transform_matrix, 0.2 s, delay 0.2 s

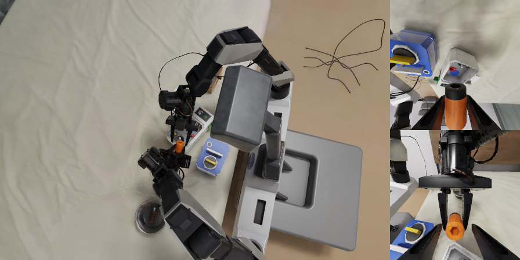R 316 19 223, 0 73 -68, 100 1 1, 48. L 314 40 197, 0 -70 -71, 100 1 -1, 30. Camera 207 206 1051, 7 -28 -96, -97 -26 0
right matrix: -0.013 1.000 0.003 0.316 0.683 0.007 0.730 0.019 0.730 0.011 -0.683 0.223; gripper: 0.048
left matrix: -0.018 1.000 -0.001 0.314 0.712 0.012 -0.702 0.040 -0.702 -0.013 -0.712 0.197; gripper: 0.030

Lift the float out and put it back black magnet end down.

right matrix: -0.011 1.000 -0.006 0.313 0.687 0.012 0.726 0.025 0.726 0.004 -0.687 0.216; gripper: 0.036
left matrix: -0.020 1.000 -0.001 0.314 0.712 0.013 -0.702 0.040 -0.702 -0.015 -0.712 0.197; gripper: 0.018
